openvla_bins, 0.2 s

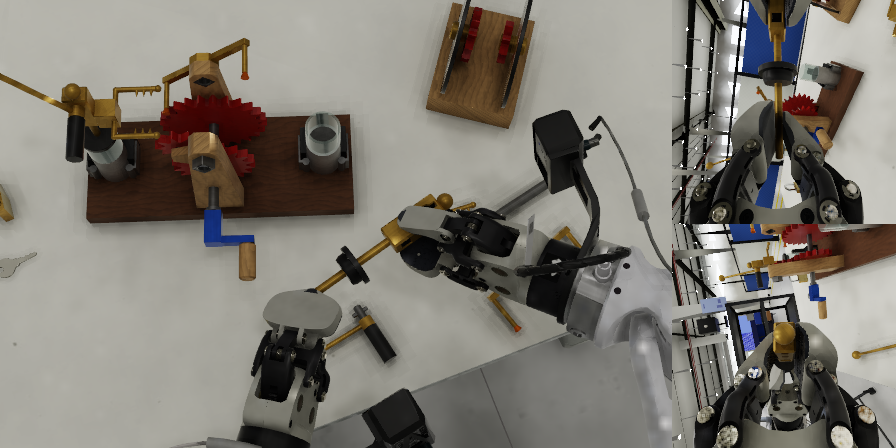R 63 1 787, -87 -33 37, 22 41 88, 16. L -21 64 779, 24 -90 37, 22 42 88, 7. Camera 925, 0 -31 -95

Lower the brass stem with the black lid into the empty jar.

128 128 128 128 128 128 0 128 128 128 128 128 128 41
